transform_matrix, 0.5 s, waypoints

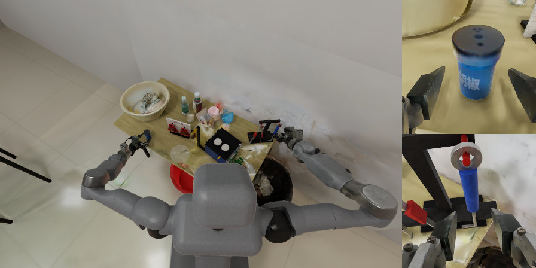R 558 -422 185, 72 8 -69, 11 -99 -1, 41. L 609 465 42, 84 -39 -38, -42 -91 0, 70. Camera -101 48 1292, 51 2 -86, 2 -100 -1
right matrix: 0.686 0.105 0.720 0.558 0.068 -0.994 0.080 -0.422 0.725 -0.006 -0.689 0.185; gripper: 0.041
left matrix: 0.342 -0.421 0.840 0.609 -0.157 -0.907 -0.390 0.465 0.926 0.002 -0.376 0.042; gripper: 0.070

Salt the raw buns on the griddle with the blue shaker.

right matrix: 0.685 0.105 0.721 0.558 0.068 -0.994 0.080 -0.422 0.725 -0.006 -0.689 0.186; gripper: 0.042
left matrix: 0.342 -0.420 0.840 0.619 -0.156 -0.907 -0.390 0.460 0.926 0.002 -0.376 0.037
